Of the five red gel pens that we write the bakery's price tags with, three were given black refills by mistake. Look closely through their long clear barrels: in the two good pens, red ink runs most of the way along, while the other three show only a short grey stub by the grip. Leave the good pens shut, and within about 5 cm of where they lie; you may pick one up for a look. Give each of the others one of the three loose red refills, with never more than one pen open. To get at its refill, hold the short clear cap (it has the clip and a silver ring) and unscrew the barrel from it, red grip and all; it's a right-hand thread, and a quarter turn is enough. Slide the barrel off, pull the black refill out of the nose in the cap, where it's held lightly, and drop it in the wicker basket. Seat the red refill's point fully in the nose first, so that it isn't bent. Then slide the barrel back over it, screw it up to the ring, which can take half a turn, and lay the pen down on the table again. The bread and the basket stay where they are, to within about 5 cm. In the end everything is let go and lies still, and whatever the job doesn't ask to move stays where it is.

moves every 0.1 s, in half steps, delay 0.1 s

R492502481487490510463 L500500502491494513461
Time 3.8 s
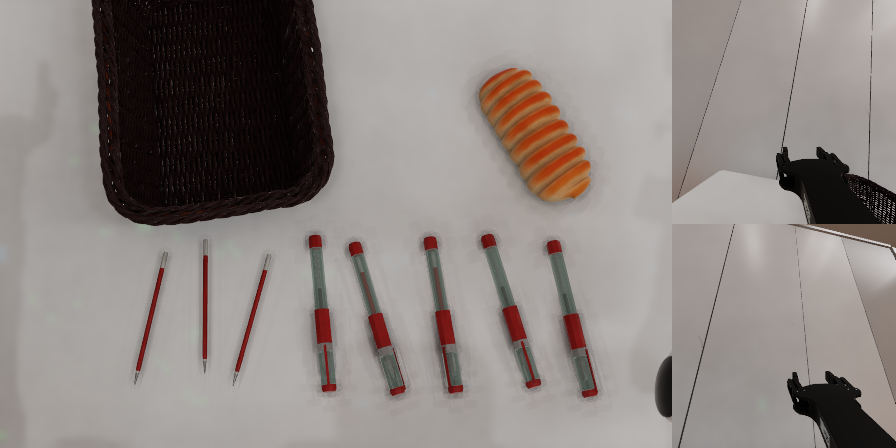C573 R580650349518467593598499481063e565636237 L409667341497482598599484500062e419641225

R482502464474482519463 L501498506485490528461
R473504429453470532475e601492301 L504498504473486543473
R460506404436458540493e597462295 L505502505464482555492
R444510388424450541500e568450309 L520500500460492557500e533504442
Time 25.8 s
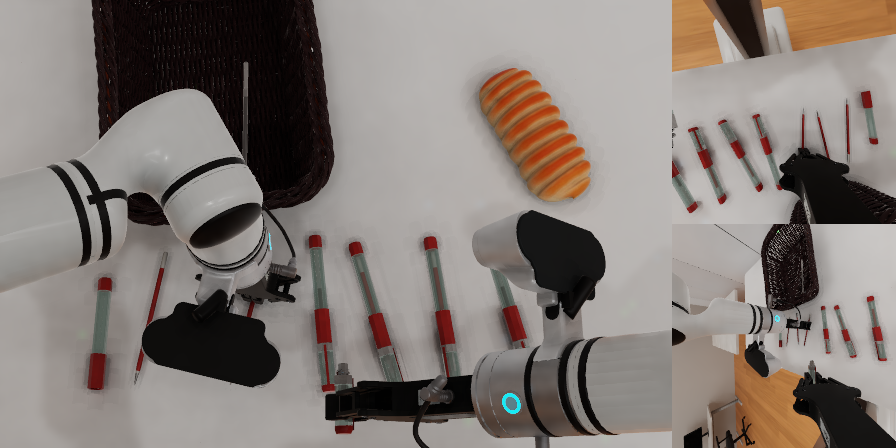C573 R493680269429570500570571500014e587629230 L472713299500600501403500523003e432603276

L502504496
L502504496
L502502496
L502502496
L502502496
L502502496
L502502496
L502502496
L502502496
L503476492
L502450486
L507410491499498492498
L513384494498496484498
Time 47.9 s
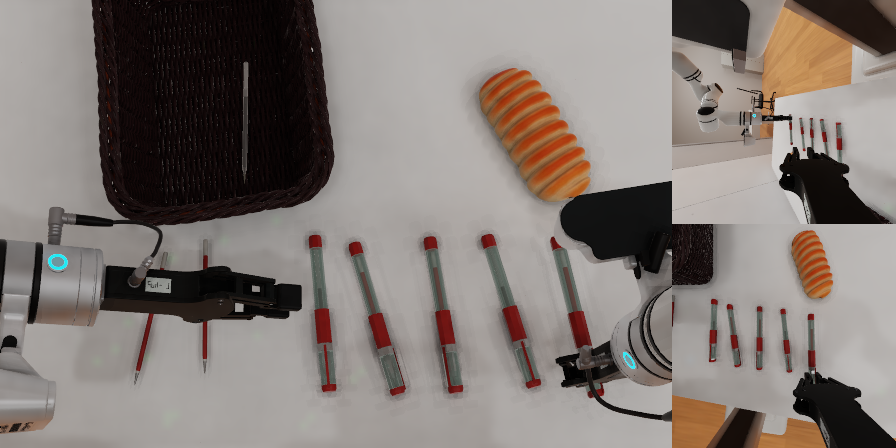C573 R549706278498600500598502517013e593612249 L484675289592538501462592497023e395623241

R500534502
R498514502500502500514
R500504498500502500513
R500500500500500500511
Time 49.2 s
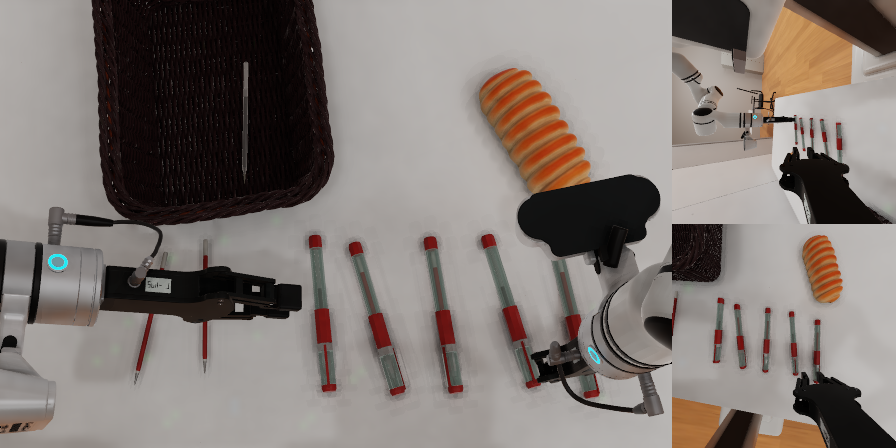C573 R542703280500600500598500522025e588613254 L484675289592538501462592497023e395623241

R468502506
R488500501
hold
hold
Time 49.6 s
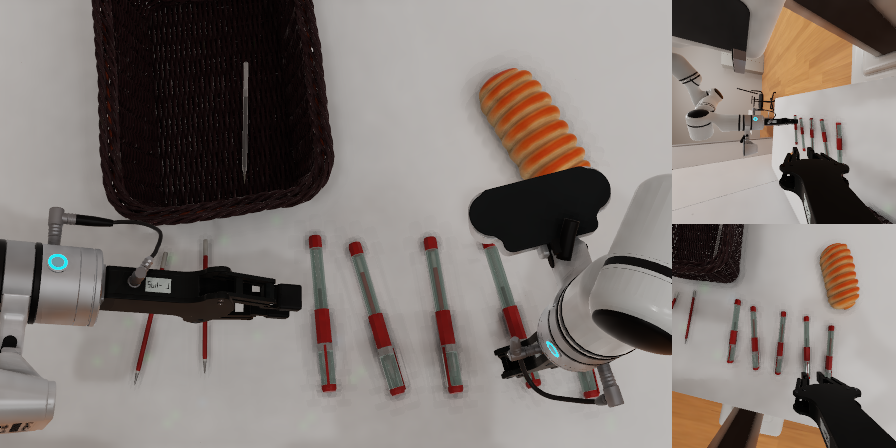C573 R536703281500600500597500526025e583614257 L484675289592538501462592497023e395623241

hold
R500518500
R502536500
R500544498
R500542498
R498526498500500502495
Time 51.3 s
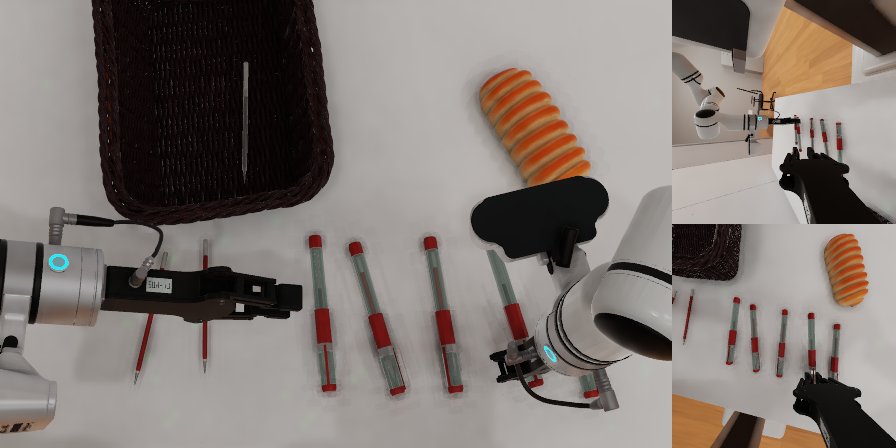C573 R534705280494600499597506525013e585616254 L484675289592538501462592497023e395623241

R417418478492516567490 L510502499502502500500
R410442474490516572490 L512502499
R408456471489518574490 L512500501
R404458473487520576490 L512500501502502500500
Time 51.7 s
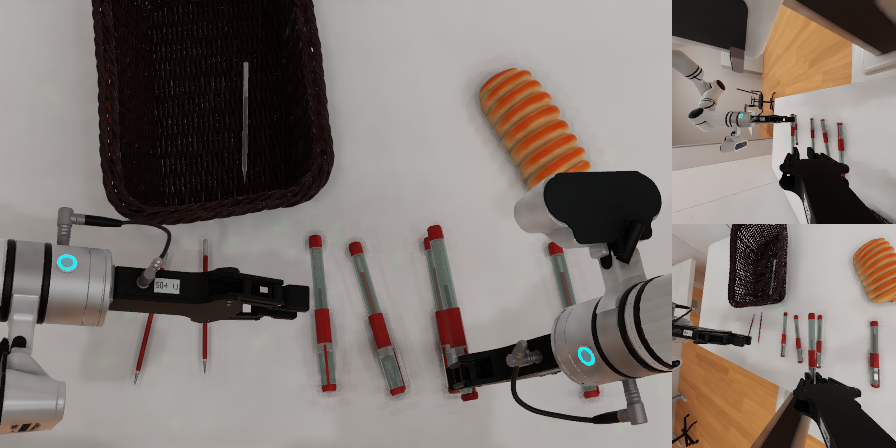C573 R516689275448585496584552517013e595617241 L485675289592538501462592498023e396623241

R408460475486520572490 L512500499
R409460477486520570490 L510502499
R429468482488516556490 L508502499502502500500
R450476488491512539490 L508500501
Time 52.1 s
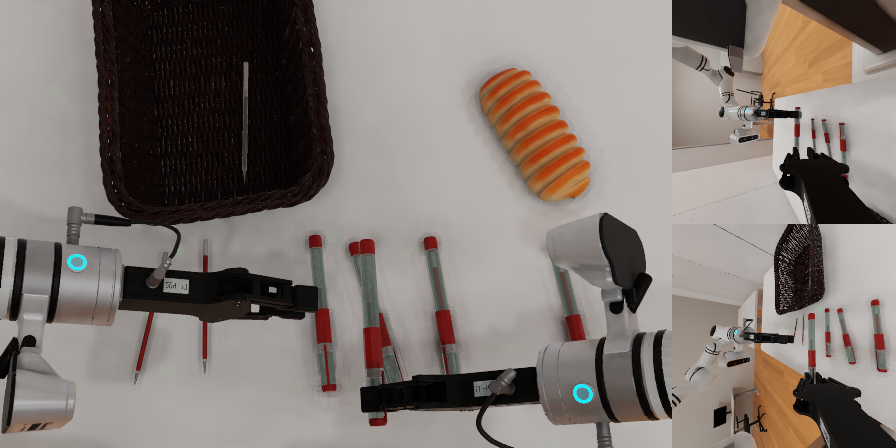C573 R497681270413550498550586505013e591628225 L487675289592538500462592499023e396623242

R473486497494506521490 L506500501
R490494499497504506490
hold
hold
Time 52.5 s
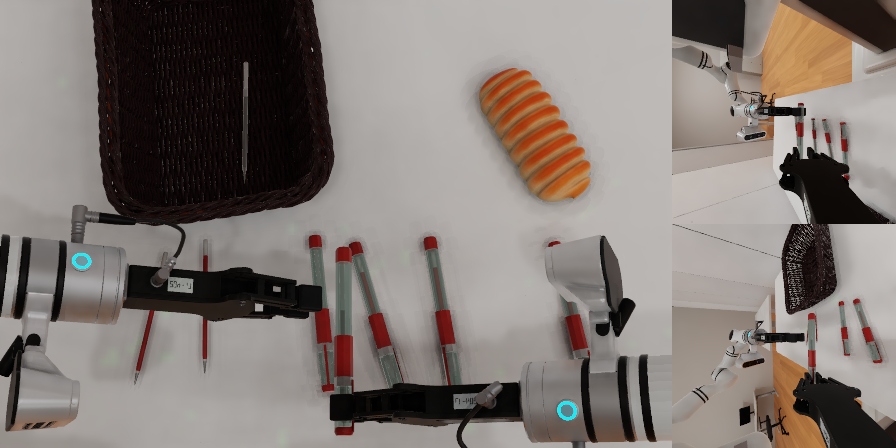C573 R492679269408538500538592499013e586632221 L488675289592538500462592500023e397623242

hold
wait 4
L514508498
L530514498
L538514498
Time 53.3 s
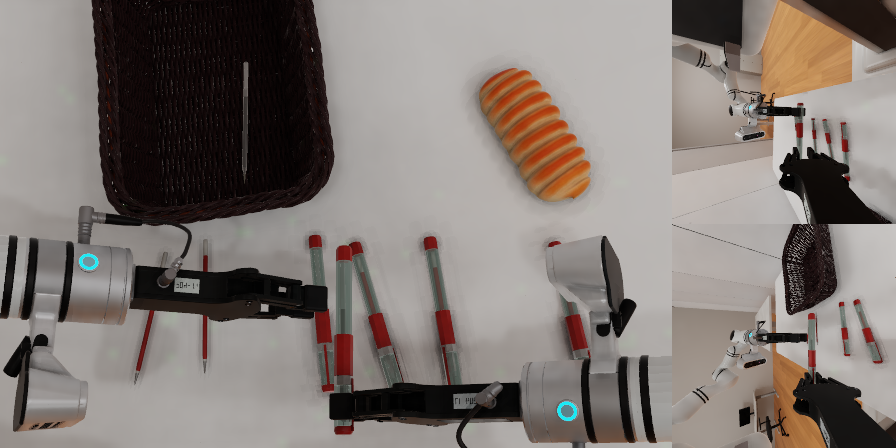C573 R492679269408539501539592500013e586632221 L490677289592539500461592500023e398624243

L538514500
L522508499500500500477
L508500499500500500477
L500498500500500500488
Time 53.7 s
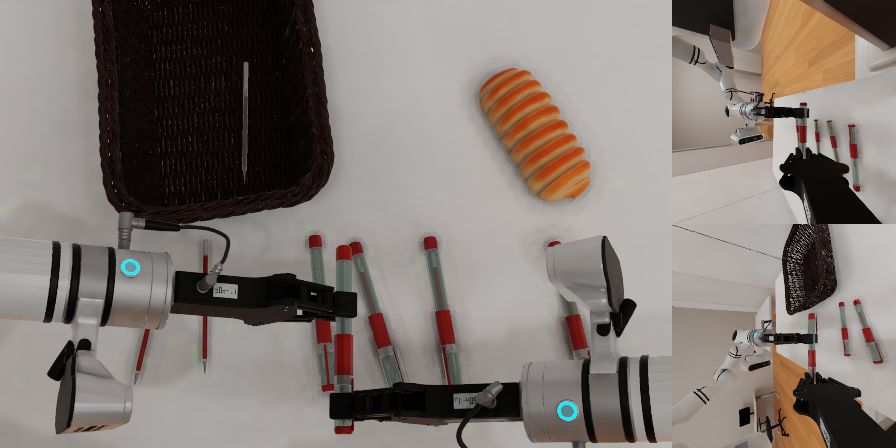C573 R492679269408539501539592500013e586632221 L495679289592539500461592500012e401626243

L498500500500500498489
L498500500500500498489
L498500500500500500489
hold
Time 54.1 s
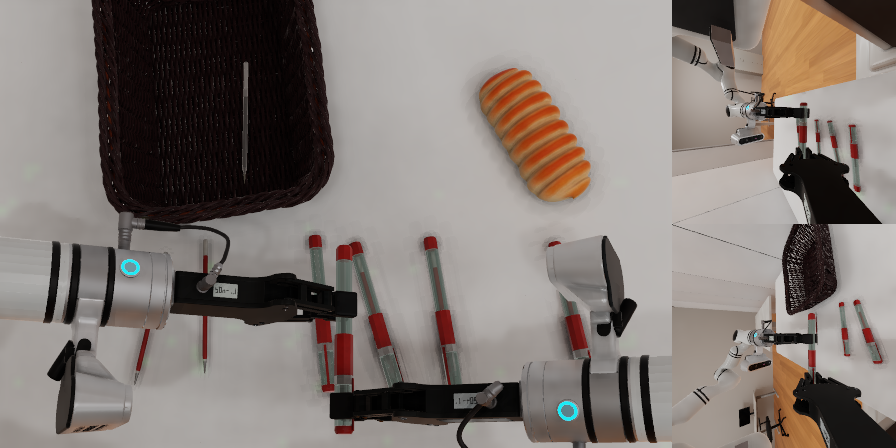C573 R492679269408539501539592500013e586632221 L495679289593538500462593500012e401626243

hold
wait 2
R500502500499500494490 L500500500501500508490
R502502500500500486490 L500502500500500514490
R502502500503498473490 L500500502501502526490
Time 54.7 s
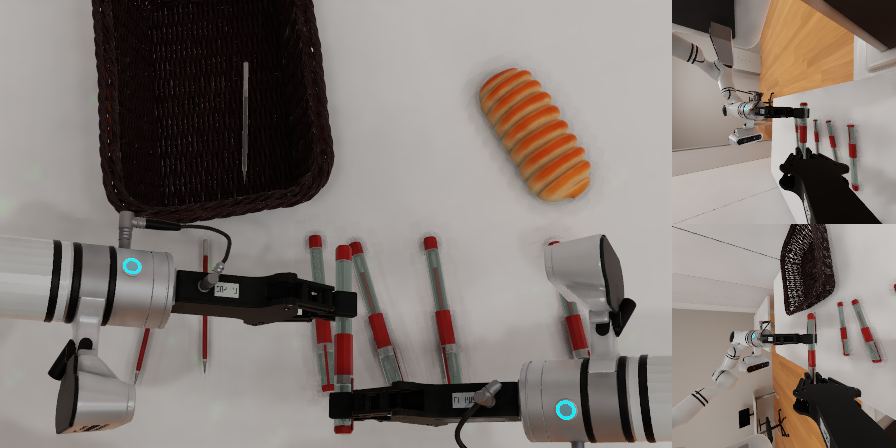C573 R492679269409541501541591498013e587631221 L495679289591541500459591499012e400625244

R502502500502498466490 L498500502502502534490
R502502502505496461490 L498496504507504539490
R502502502505494459490 L498498504505504540490
R502502502505494457490 L501496506507504539490
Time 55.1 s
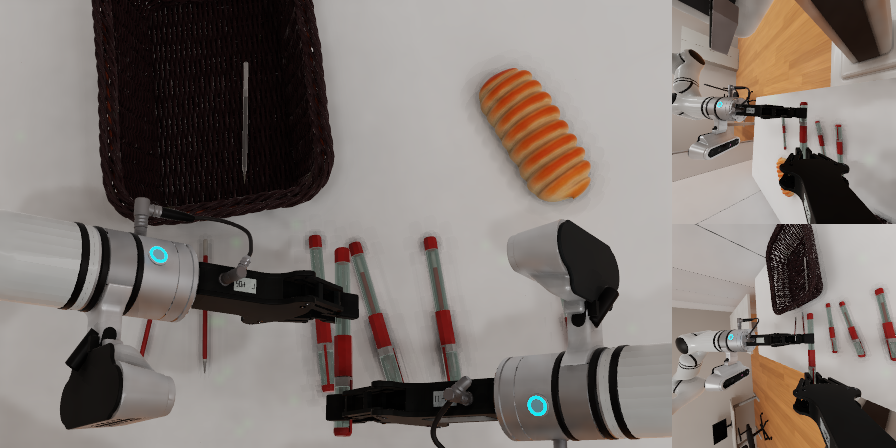C573 R492679269421562500562578496013e591626229 L495680289578562499438578497012e396614252

R502502502505494457490 L500496504507504541490
R502502502507494459490 L500496504507506541490
R502502502505494459490 L502496504505506540490
R502502500504494461490 L502498502504506538490
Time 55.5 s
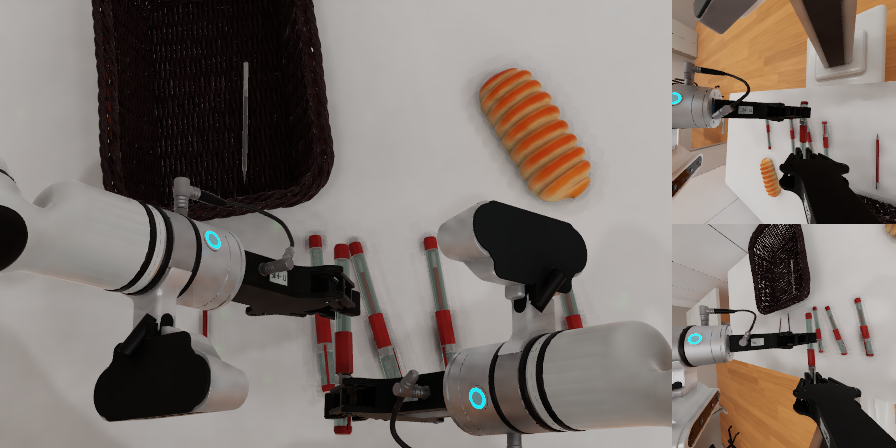C573 R493680269443582500582557497013e587621246 L494680289557582500418557497012e401599266

R502500500504494461490 L502498502504506538490
R502500498502496470490 L504498500504506530490
R502502500501496478490 L504498500502506520490
R500502500501498490490 L502500498499502510490e525500509
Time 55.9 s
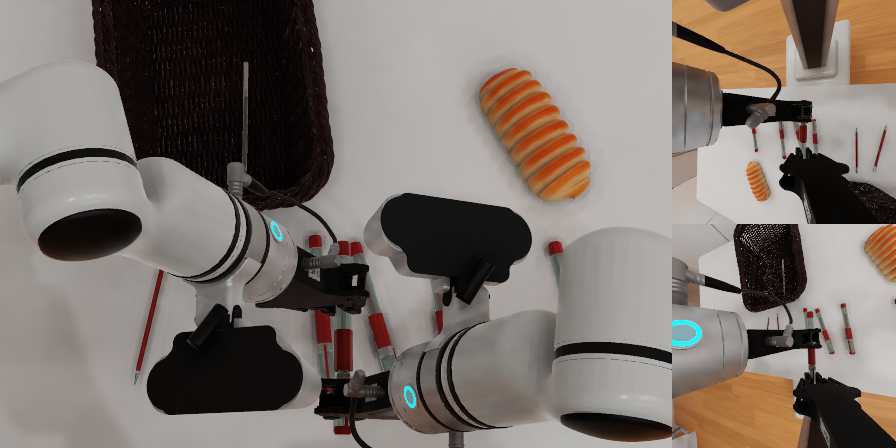C573 R493680269464593500593536498013e574617260 L494680290536593500407536500012e414590275

L504500498
L504500496
L504500496
L504500498
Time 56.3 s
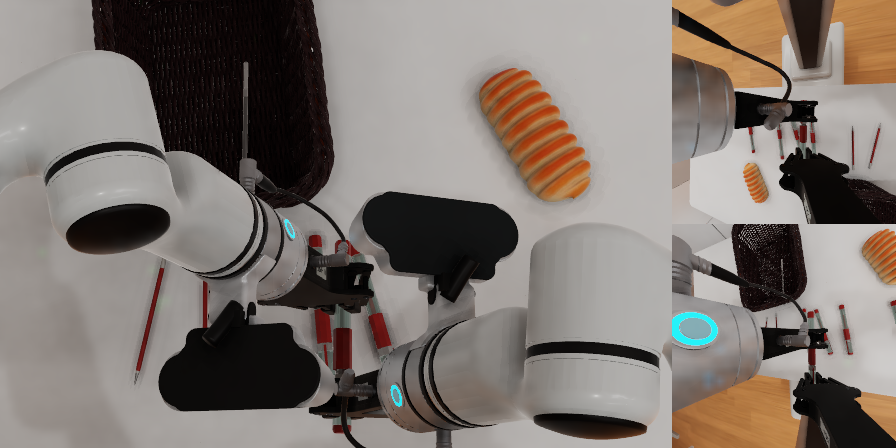C573 R493680269466594500594534499013e572616262 L494680290533594500406533500012e417590276

L504500498
L504500498
hold
L503500508
L502500518
R500500498500500502490 L501498542
R500500498499500506490 L501498560
R500498502500500514490 L499500575
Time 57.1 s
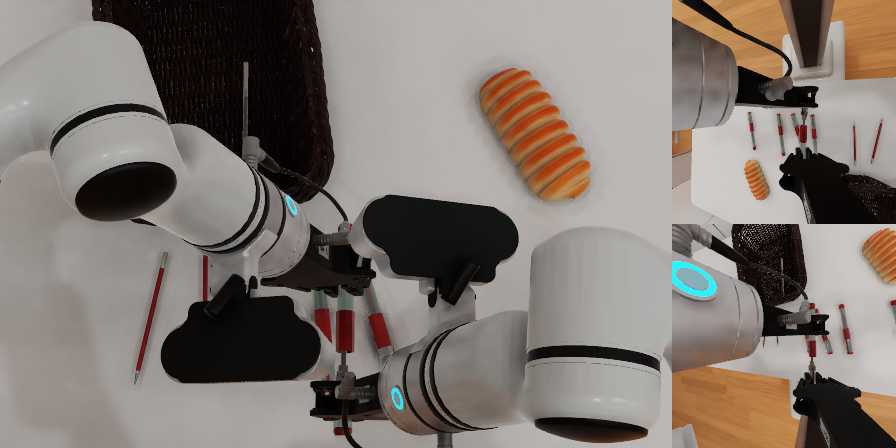C573 R493680269466594500594534499013e573616261 L495680295534594499406534501012e419591277

R500498502500500520490 L499502577
R500498502499502526490 L500502572
R500498502500504532490 L502500566
R502498504500504534490 L485500528501500508490
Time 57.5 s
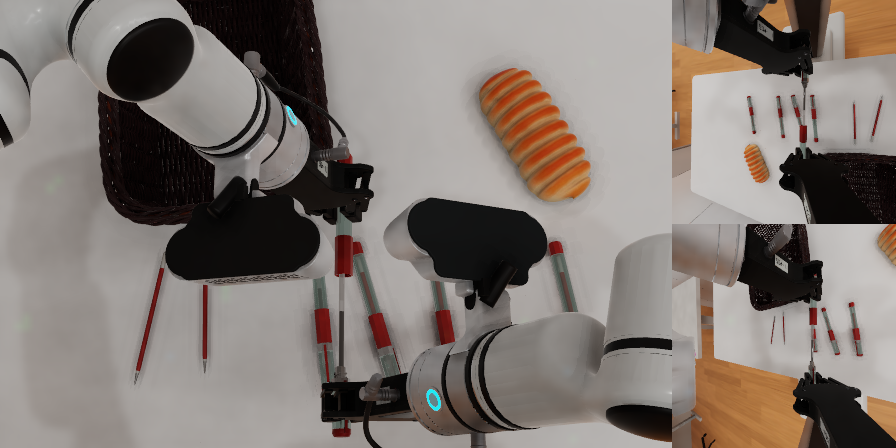C573 R493680269451587500587549501013e582619253 L494680311534594500406534501012e425592278

R502500502498504534490 L467502492500500516490
R504500504497506527490 L439502445499502528490
R504500504496506521490 L422500419502500536490
R501498506500504514490 L423526410502506534490
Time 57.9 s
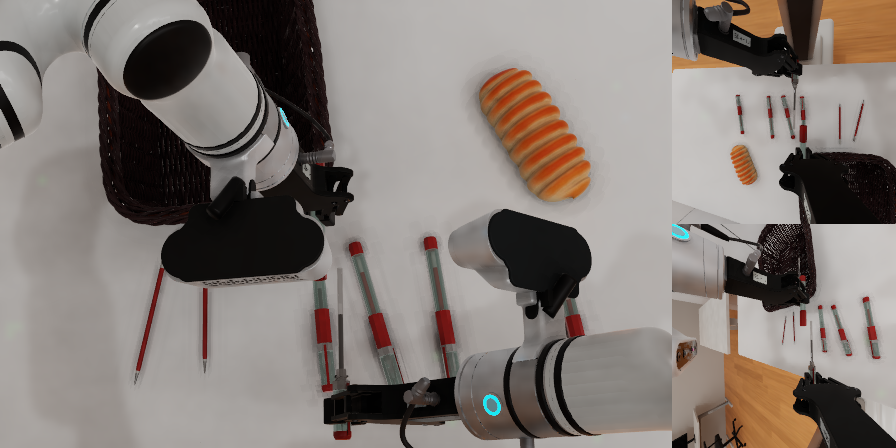C573 R493680268434575500575566501013e591622239 L487681305520598499402520498012e426589279

R503500506499504510490 L431548424504506530490
R502498504 L449586446501504522490
R505500505 L469614461500504514490
R500500504 L486614480499500506490e518578486
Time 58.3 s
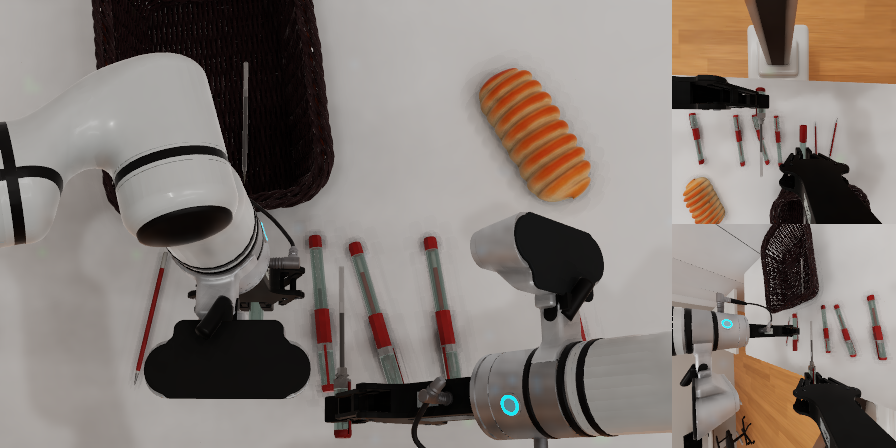C573 R493680268429571500571571500013e593623235 L475693292502600500400502500012e425591278

R500500504 L497598488e518572482
L500568496
L497542494
L498520498500500502514
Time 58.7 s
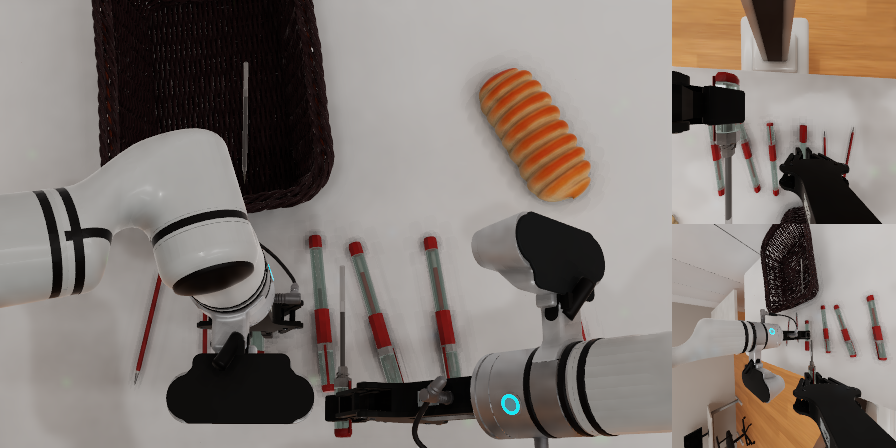C573 R493680269429570500570571500013e593623235 L474710290501600500400501500012e428602276

L496508500500500502512
L498502500500502500510
L496500502
L496500502
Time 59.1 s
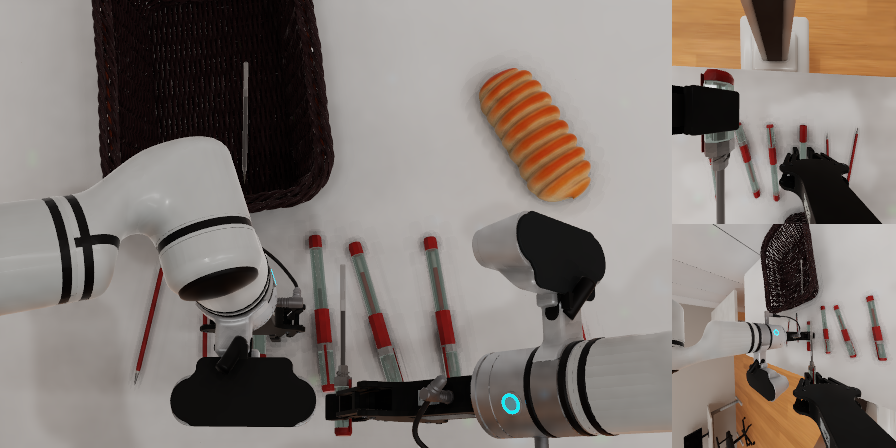C573 R493680269429570500570571500013e593623235 L474712290501600499400501501022e429603275

L496500502
L496500502
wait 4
L500470500
L500438500
L502396504
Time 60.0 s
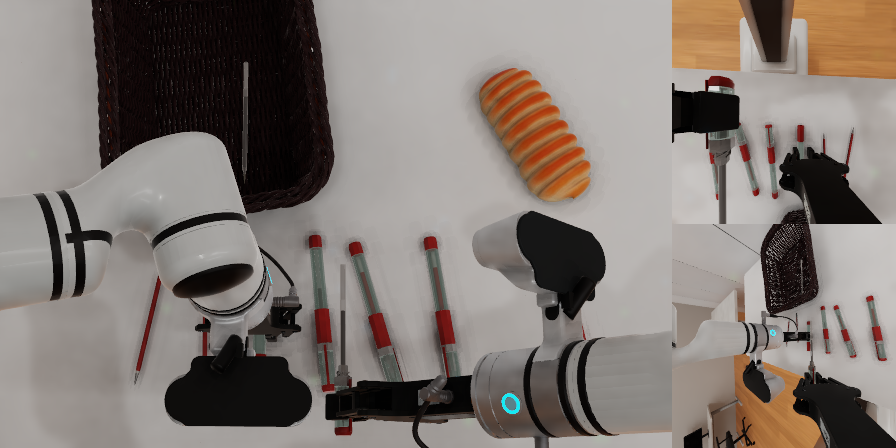C573 R493680269429570501570571500013e593623235 L473708289500600499400500500023e427601276

L502368504502500498500
L511366507502500484500
L515376504503500471500
L520410502503500453500
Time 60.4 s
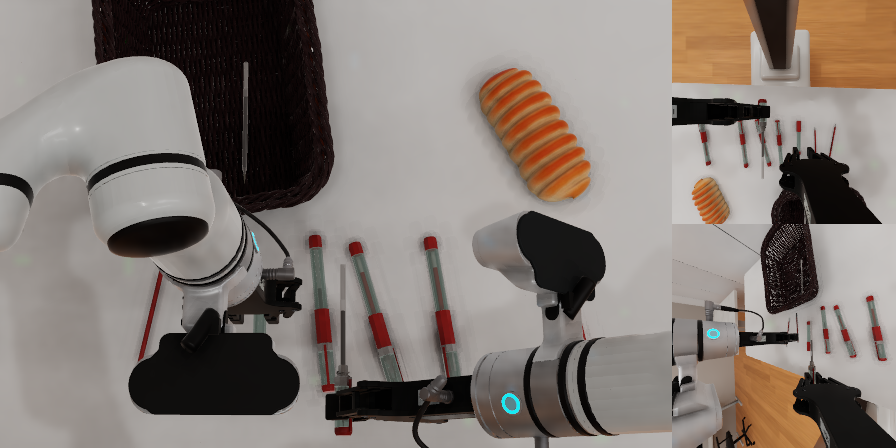C573 R493680269429570501570571500013e593623235 L476683289509600499400509501023e419588277

L532440498501500437500
L534476494498496430500
L541496493496494428500
L547520490493492442500
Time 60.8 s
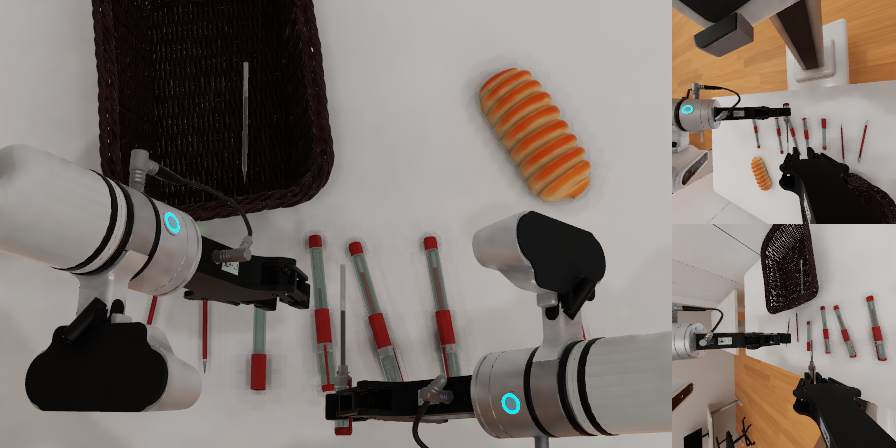C573 R493680269429570501570571500013e593623235 L484672289551586500414551505023e397592265

L558536495493490459500
L556536493495496476500
L544532495497498492500
L526516497
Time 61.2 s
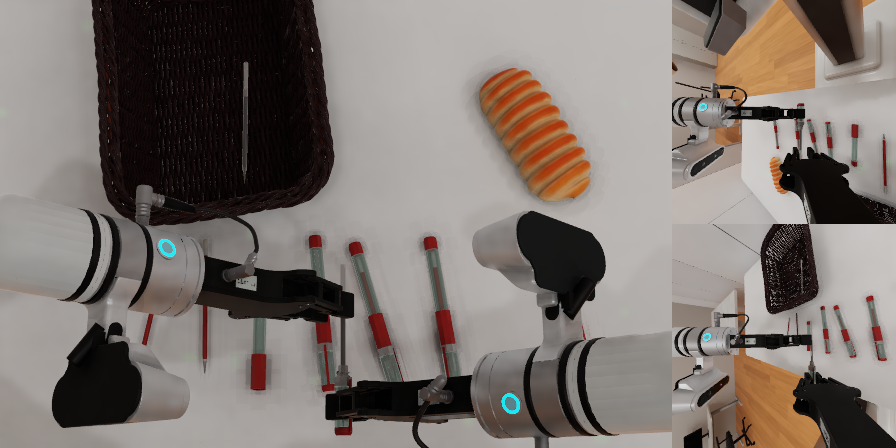C573 R493680269429570501570571500013e593623235 L493679288570571500429570500023e394607256

L512504499
L504498502
L504498500
L504498500
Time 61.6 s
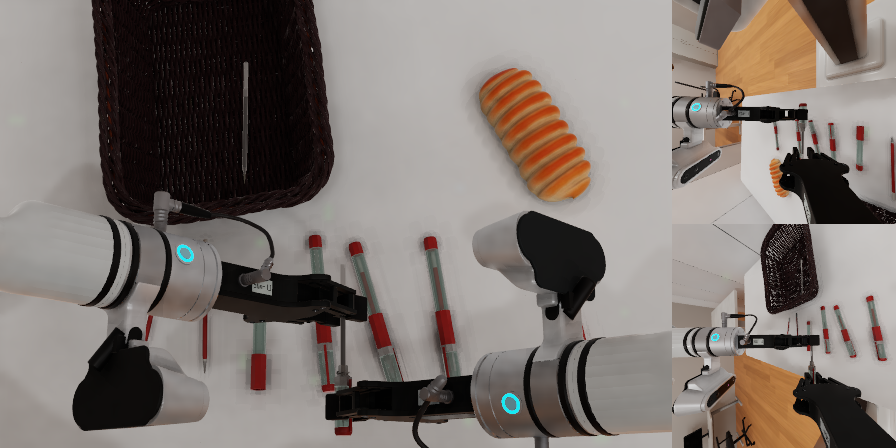C573 R493680269429570501570571500013e593623235 L495680288570571500429570500023e396609257

L504498500
L504498500
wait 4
L500500500498498498477
L500500498496496498477
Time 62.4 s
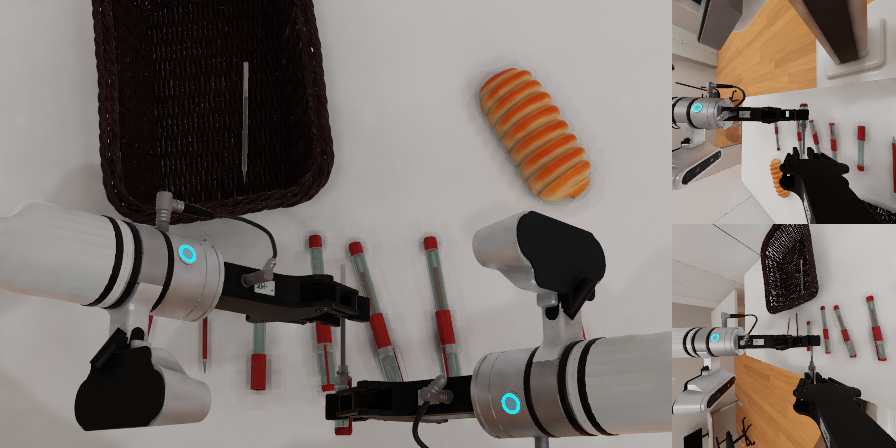C573 R493680269429570501570571500013e593623235 L496680288571571500429571500017e396609257

L498502498498498500488
hold
hold
hold
